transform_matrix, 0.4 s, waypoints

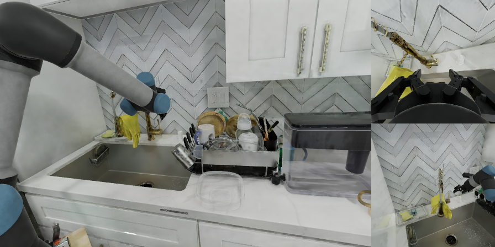R 600 437 194, 33 56 -76, 58 -75 -31, 79. Camera 176 -480 464, 54 78 -32, 81 -59 -9
matrix: 0.744 0.580 0.331 0.600 0.337 -0.755 0.563 0.437 0.577 -0.307 -0.757 0.194; gripper: 0.079

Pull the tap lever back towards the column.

matrix: 0.745 0.579 0.332 0.596 0.336 -0.756 0.562 0.431 0.577 -0.307 -0.757 0.199; gripper: 0.085
